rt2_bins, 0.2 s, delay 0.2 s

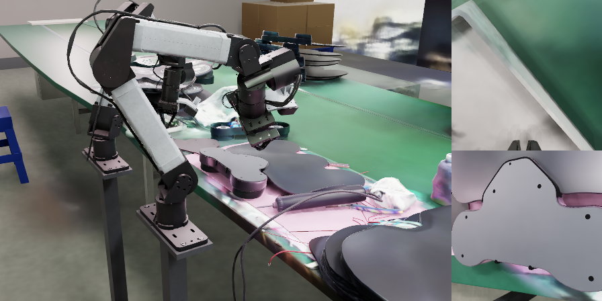R 234 -171 177, 39 53 -75, -4 -80 -59, 98. L 275 405 21, -14 4 -99, -53 -85 4, 5. Camera -371 -1055 526, 48 80 -35, 86 -52 0

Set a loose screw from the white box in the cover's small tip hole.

0 128 128 128 128 128 128 0 128 128 128 129 127 129 255
